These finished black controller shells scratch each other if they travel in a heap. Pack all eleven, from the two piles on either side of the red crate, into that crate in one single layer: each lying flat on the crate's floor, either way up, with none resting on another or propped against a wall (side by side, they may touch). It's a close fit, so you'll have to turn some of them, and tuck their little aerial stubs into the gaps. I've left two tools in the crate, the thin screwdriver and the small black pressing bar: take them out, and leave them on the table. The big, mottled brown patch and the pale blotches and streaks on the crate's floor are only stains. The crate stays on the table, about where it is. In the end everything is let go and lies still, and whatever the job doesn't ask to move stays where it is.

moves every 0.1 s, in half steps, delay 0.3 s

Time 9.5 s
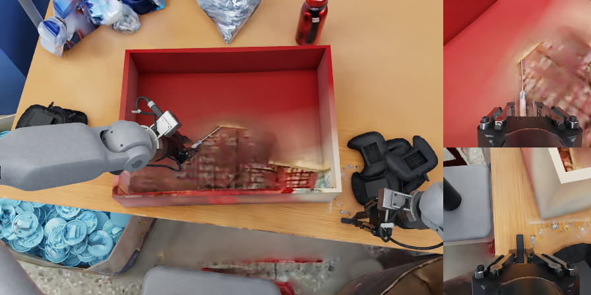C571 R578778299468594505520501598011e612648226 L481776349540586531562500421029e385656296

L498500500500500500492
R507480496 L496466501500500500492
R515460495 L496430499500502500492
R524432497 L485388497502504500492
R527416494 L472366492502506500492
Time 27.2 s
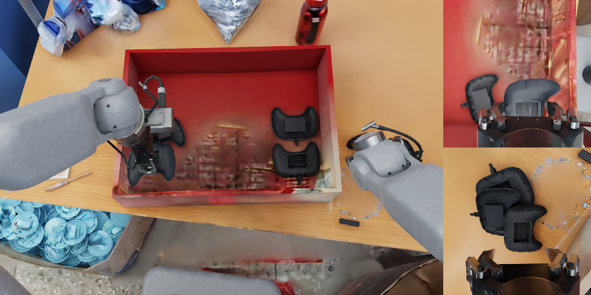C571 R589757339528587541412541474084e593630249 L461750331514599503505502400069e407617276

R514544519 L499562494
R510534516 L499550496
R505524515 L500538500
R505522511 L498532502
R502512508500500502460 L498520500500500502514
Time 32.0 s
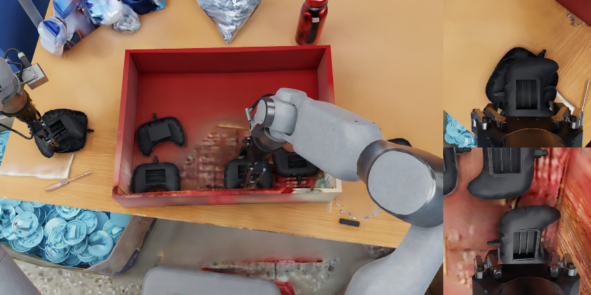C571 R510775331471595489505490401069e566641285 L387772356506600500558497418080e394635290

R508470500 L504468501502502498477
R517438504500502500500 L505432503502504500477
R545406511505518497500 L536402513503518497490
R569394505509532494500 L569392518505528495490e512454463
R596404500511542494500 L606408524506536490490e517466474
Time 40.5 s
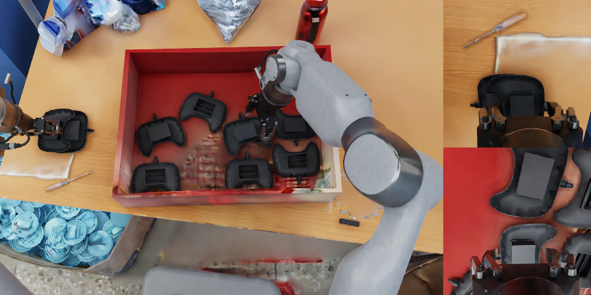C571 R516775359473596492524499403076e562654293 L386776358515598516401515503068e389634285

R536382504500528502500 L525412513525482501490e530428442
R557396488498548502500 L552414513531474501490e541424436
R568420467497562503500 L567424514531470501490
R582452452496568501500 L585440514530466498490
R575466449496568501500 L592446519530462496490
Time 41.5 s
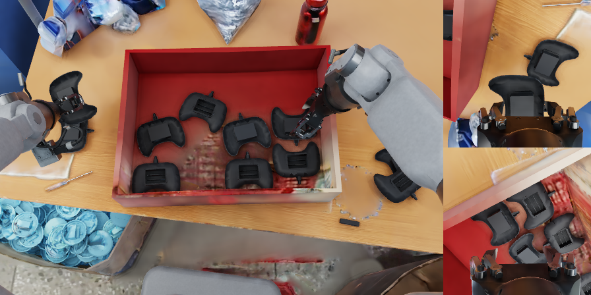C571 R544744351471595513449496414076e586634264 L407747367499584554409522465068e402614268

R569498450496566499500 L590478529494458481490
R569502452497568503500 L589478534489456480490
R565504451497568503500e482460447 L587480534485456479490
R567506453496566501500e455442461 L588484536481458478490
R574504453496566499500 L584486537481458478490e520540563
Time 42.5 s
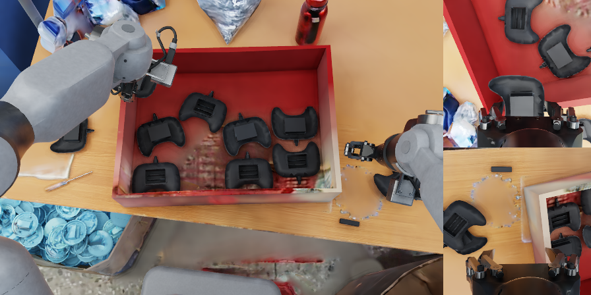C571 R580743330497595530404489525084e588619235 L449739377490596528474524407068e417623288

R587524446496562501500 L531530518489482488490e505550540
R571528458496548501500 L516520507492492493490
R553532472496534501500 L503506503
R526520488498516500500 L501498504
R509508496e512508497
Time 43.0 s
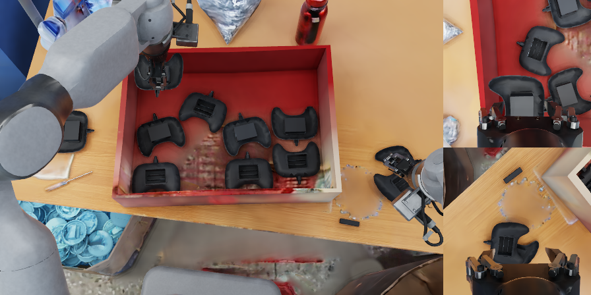C571 R600748317512596525434489574084e584616232 L462745382499599512497512401068e424635300

Re509506494
hold
hold
hold
hold
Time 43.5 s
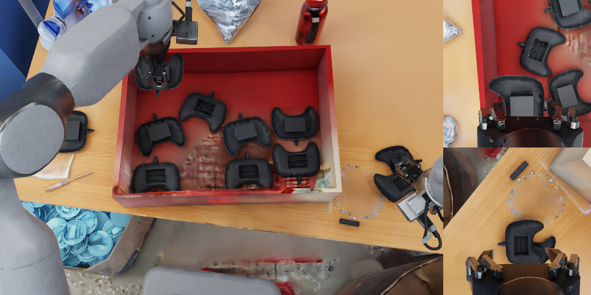C571 R605752314514597522443490582084e587618233 L462745383499599511498511401068e424637302

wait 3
R506524507 L495532503
R511550514 L488566509498500498490
R512580518502500502500 L483604508494498499490
R513592524e549560545 L478620511494498499490
R510582516e543556538 L485604505
R507560513 L492578500e489554525
R505540513 L497550503e487538517
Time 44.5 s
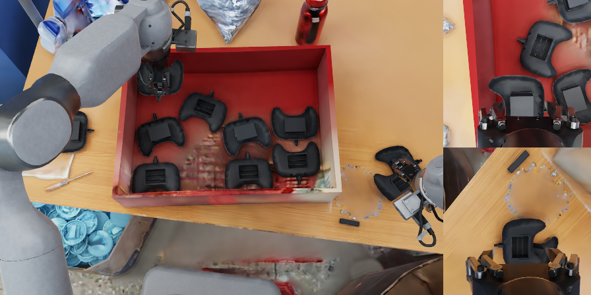C571 R608762318515596524442489581084e591623239 L461759384500600509498509400068e424643306

R504534509 L500540502
R503518505502500502460 L498522502500498500514
R502508502502500502460 L496510501500498500508
R502502500500500500469 L496504501500498500506
R500502500500500500476
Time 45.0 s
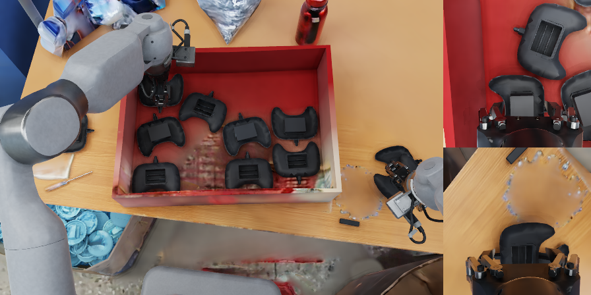C571 R609775321514596523442489581080e597632246 L460774385500600508498508400069e423654311

R500468500500500498476 L498466498
R500434498502502498476 L499430496
R475400524504506491490 L497388497510514508500
R450392542505510487490 L492368493519528514500
R419400571507510486490e450460513 L475380479527546521500e462398430
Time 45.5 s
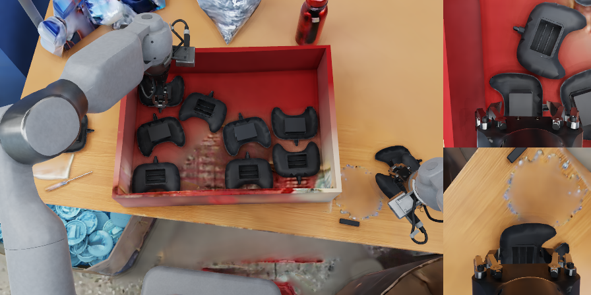C571 R610771321515596524443488581068e596631246 L459772384500600507498507400076e423652309

R413420578506514489490e452476533 L455400471530558526500e446406420
R402440585505516493490 L436436450524564527500
R404444595507518494490 L425456447522566528500
R400456597505518503490 L409486440516566525509
R399462600504518507490e458518572 L404502437511566524509
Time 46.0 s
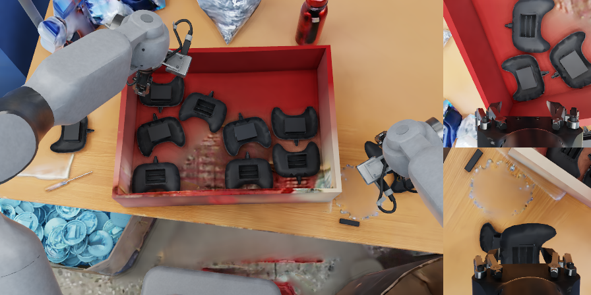C571 R594748335527593525452490587068e584621247 L452744383490595531461524411076e415631295

R402470603501520514490e468532577 L396520435501566522506
R396474605500522520490 L395528433492564520500e402504427
R401482608497522525490 L386540435481560516500e401522440
R399488608494522528490 L386550435472556512500
R404504605493524526490 L383556442465544508500
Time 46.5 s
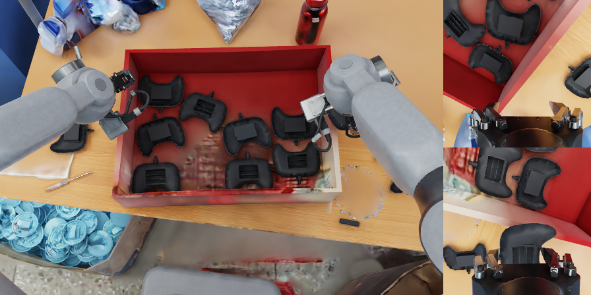C571 R569739358525594522469487594068e571624266 L429741371494588547412518456084e397621275

R406516602493524526490e463600592 L385558449462534504500
R436534571494518522490e482594569 L411554468472520502500
R463544547498514517490 L436552479480510500500
R484526520497508507490 L473530489489506498500e506508519
R490508508 L492510500e512494510
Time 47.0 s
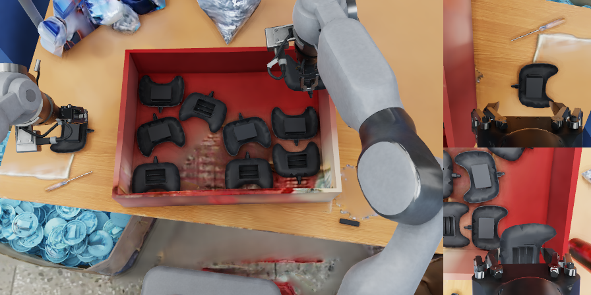C571 R544740381507599512491489599068e560640286 L403754357502597522400503496084e380628268

R497498505
hold
hold
hold
hold
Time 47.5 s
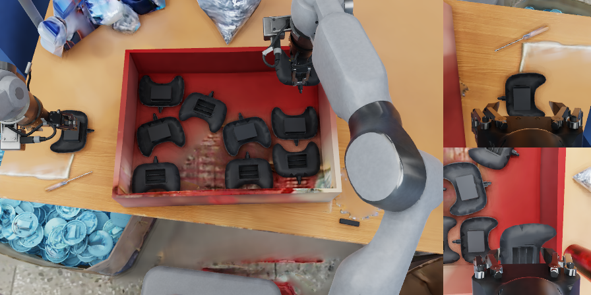C571 R542744385503599510497490599068e559649292 L397759355503599515400504500084e379631271

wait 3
R502534502500498502490 L505522503500498502500
R507568505 L508546507
R515608503500498502490 L511570504501498504500
R515624503502496502490e528568516 L510580506e533518558
R512604497e527562512 L510570500e536514552
R501576494 L500554498
R498546500 L497538503
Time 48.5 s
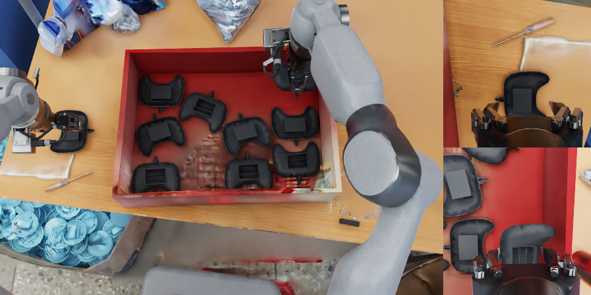C571 R543759387501599512495488599068e560655294 L398769357502598518400502498084e381634277

R502538502 L499530504
R502522502500500500514 L503518503500500502460
R502510502500500500508 L502508502500500502460e517498513
R504504501500500500506e512510499 L504502499500500500470e514494507
R502500502e512508497 L499502496498500500476
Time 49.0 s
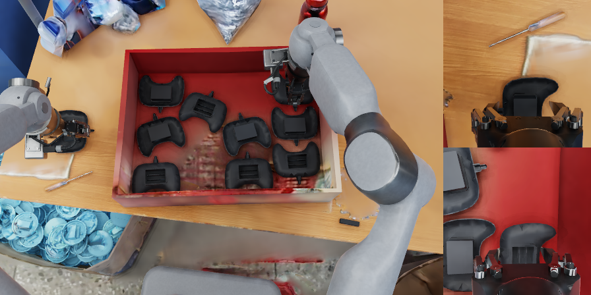C571 R543775386500599511494489599069e563665296 L398780358501599517400501497079e385637285

R503466495 L499478496498500500476
R502432491 L502454498498500500476
R507392492512490489500 L504418501502504500490
R506376489520478477500 L508398498503506497490
R513384475525460466500 L533394493505516495490e513438440
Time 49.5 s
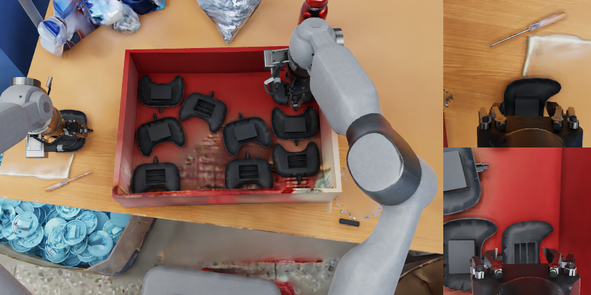C571 R543772386500599511494489599076e565663295 L399778358500599516400501498069e387635284

R522400469532450460500e542404421 L557402488507524494490e522440442
R539426453530446459500e559420412 L579420477509530494490
R541442444528444461500 L591434474508532492490
R550462438522440460500 L606448469508536492490e522464460
R557476434516438462500 L608454470508538492490e532464468
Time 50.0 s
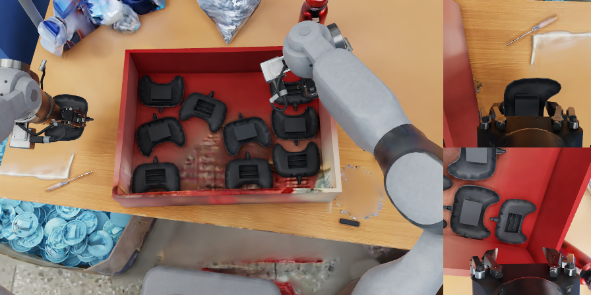C571 R550744383519591536463473589076e571640280 L407754357506598520401503511069e389623272

R563490433506436464509 L607464466509540494490
R566496435499434466509 L610468468509540494490
R570504436491436467507 L616474467509542494490e530480489
R572508437483438469500e553504417 L616478469509542496490e540478497
R579516438472440473500e543510435 L611488466508542498490
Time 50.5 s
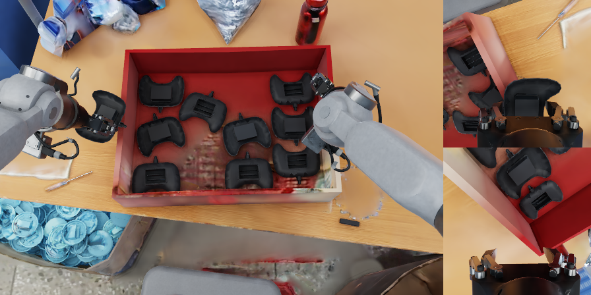C571 R566736369520577561415483549080e585627257 L432742350519595524410507542069e393616263

R583520441464444477500 L615492465508542498490
R596522444456454479500 L615500465506538499490
R602528443448460479500 L617506464506536501490e553490527
R605538444445470483500e455492573 L605520467504532501490e554496533
R603548445446480487500e440500599 L593530467502528502490
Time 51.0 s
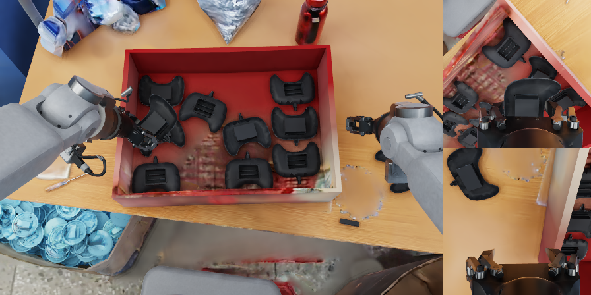C571 R585741351507588546401511496084e593627243 L460738344530592523431505572069e400613264

R586548461459488489500 L560540477502520502490
R562546476472494492500 L537542484502514500490
R529526494487496495500e474512542 L512530489500506500490
R511506504e480498521 L505512493
R502498508 L501502496
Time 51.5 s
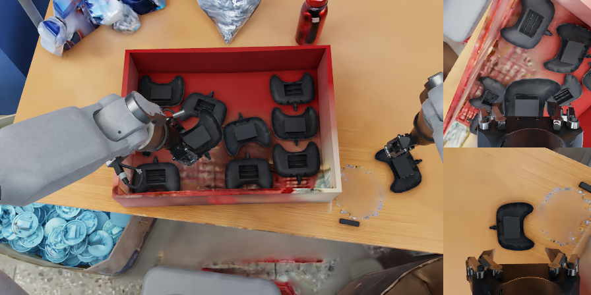C571 R607753336511599506405512470084e585628258 L482743338535591520449501586069e410613272

R499500504 Le493504504
R499500504 Le493504504
R499500504
R499500504
hold
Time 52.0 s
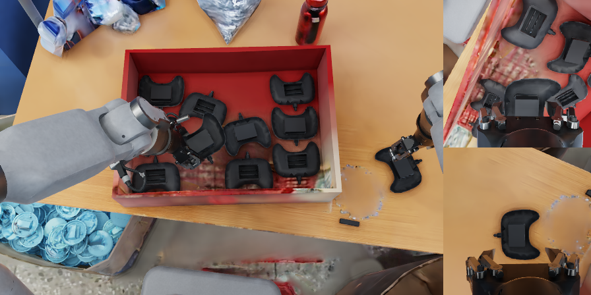C571 R610754335513599502406512469084e582629263 L483745338536591520451500587069e410614274

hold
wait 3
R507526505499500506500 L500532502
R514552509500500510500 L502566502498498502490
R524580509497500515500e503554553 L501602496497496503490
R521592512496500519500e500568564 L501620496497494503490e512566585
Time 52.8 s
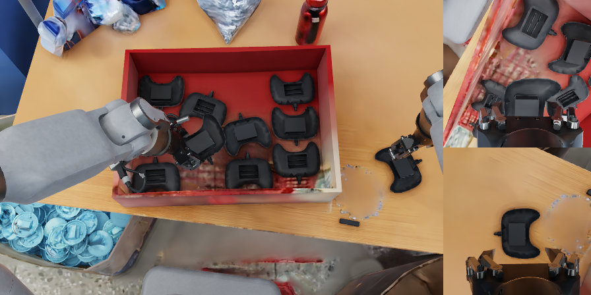C571 R609755336512599502406512468084e582630264 L484746338536591520451500587069e410616276

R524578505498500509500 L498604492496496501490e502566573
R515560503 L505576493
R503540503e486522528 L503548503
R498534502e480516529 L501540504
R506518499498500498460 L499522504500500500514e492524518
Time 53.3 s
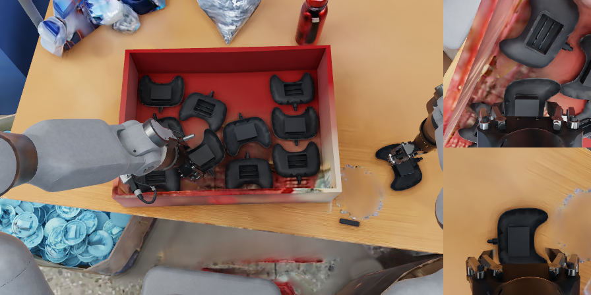C571 R613774337500600501405501467084e584642274 L483770337533592519448501586069e413627291

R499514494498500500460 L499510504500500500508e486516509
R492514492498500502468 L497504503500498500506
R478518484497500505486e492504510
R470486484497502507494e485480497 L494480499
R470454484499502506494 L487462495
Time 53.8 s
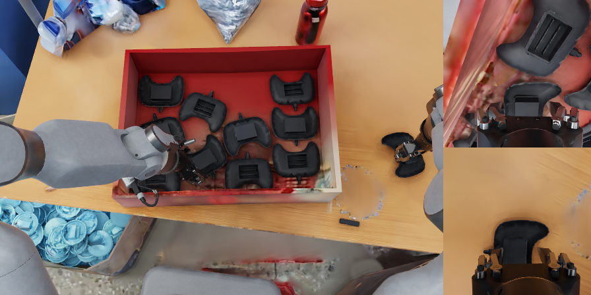C571 R617777340504600503405504468054e582644277 L484776337534592519448501586076e412632295

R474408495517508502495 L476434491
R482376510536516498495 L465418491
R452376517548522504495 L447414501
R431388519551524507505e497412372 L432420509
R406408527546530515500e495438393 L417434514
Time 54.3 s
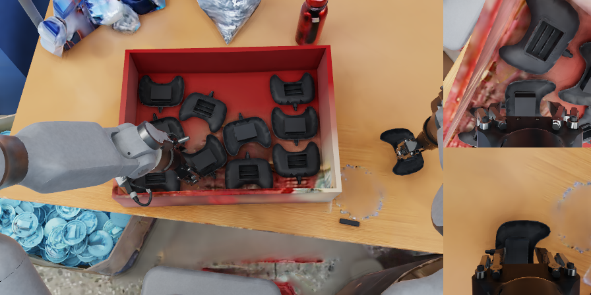C571 R613764340502599512404505472049e581635269 L480767335534592519448502585076e407627289

R394420531541536520500 L412442517
R381444538535540527500 L406452518e431502435
R378456543527542531500 L403454523e437506438
R378474543517542533500 L403458525
R381482546510542535500e498508521 L399462526
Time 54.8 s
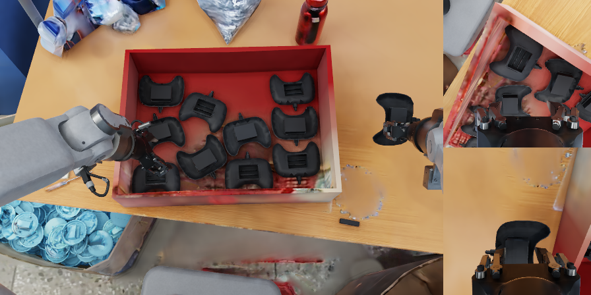C571 R594738350502586552400500504049e582618244 L462751336534592518449502586076e393620270

R381494546500542537500e497514542 L397468526
R384500548494542538500 L395470527
R387504553483542536500 L395472527502498500512
R500500500500500500514 L500500500500500500512
R500500500500500500500 L500500500500500500509
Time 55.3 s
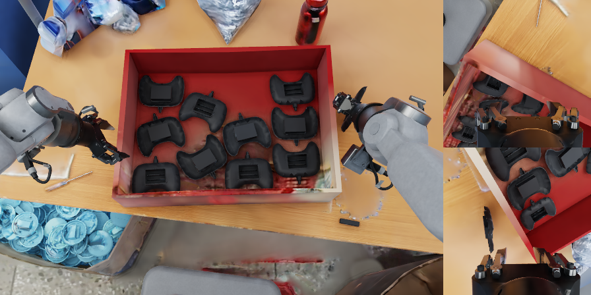C571 R565733361500580560415468543045e581618246 L438742341534592518449502586076e381622258

R491514488490516510496 L497500488498506500500
R465500510497502505489 L477494509
R504498501500500500490 L498496502
R503502497
hold
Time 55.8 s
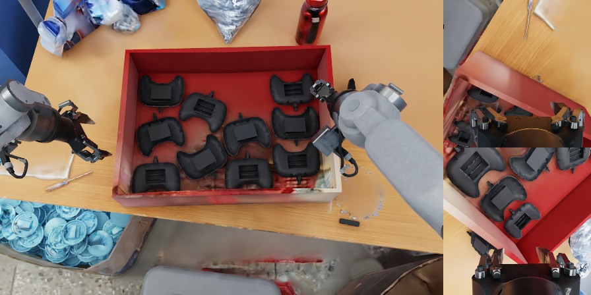C571 R556733365498583556425462554051e578619252 L430741342534592518449502586087e379623255

hold
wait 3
R521514493503504512540 L473490500
R543528489503506524540 L445478500
R571548476503514542530 L433474504
R575552478504516556512 L436474508
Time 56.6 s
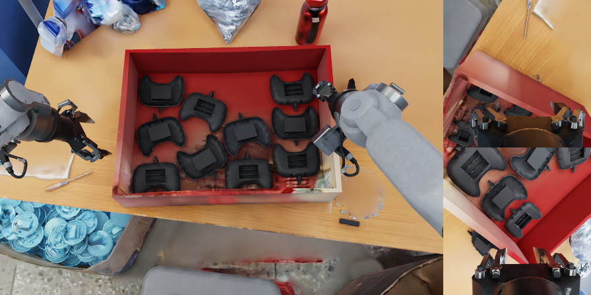C571 R557733365497583556426460554049e580621251 L430740342534592518450501587087e378622254

R583558478505518560500 L462484506
R580554483507520560500e605618444 L485492505
R577556485506518558500e586620455
R576560490506518554500
R556552502504514538500
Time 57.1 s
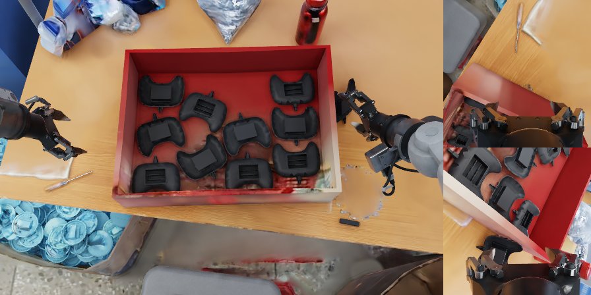C571 R572745360469572562456432558084e602638242 L418736342534592518449501586087e376623249

R539550508502510526500
R514524509501504514500
R511512504e506518499
R501496504e505510493
hold
